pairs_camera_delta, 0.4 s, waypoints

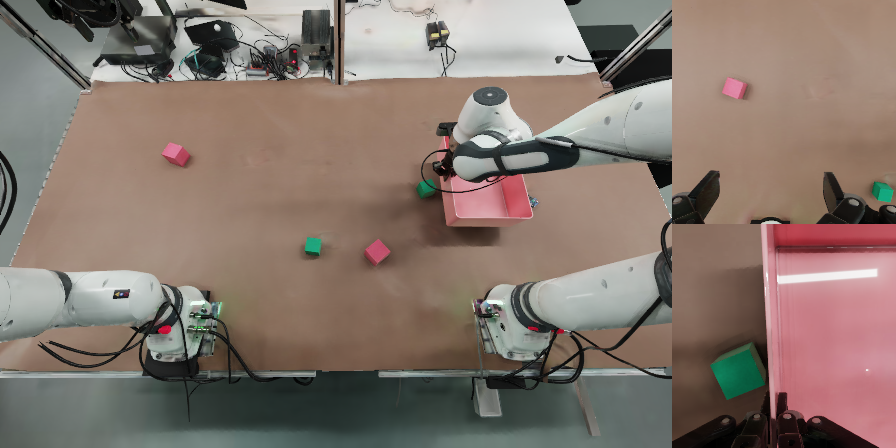R 383 -159 923, 10 36 93, 99 -3 -10, 4. L -454 -379 552, -2 31 95, 100 -1 2, 85. Camera 935, -1 -35 -94

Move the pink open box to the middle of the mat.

R: position x=-40 y=-21 z=-62 rotation rx=+0.3 ry=-12.7 rz=-31.5 grip=-4
